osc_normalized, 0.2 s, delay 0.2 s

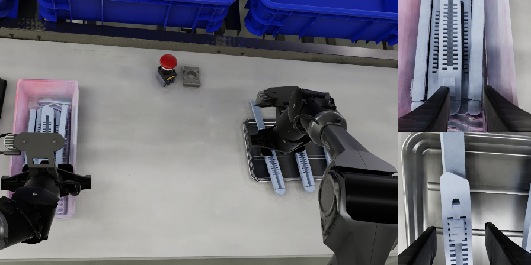R 377 -347 31, 11 1 -99, 9 -100 0, 41. L 332 95 53, 60 -1 -80, -2 -100 0, 31. Camera 5 0 875, 43 -20 -88, -10 -98 18

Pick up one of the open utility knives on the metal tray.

[-0.001, 0.000, -0.003, 0.000, 0.000, 0.000, 0.19, 0.000, 0.000, 0.018, 0.002, -0.002, -0.003, 0.38]
